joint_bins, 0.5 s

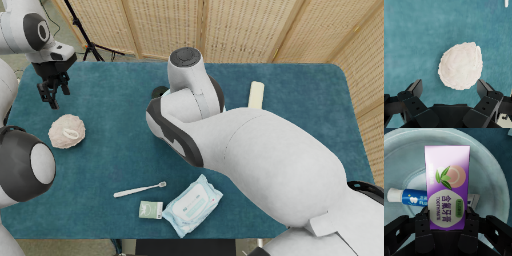R joints 26 27 0 -108 0 134 99, 561 26 104, -3 -1 -100, -89 46 2, 45. L joints 18 50 -1 -65 8 87 58, 598 467 126, -48 -2 -88, -87 -3 48, 85. Camera 241 3 856, 36 1 -93, 5 -100 1

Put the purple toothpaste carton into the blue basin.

129 131 128 128 127 130 130 217 128 128 128 128 128 128 128 255
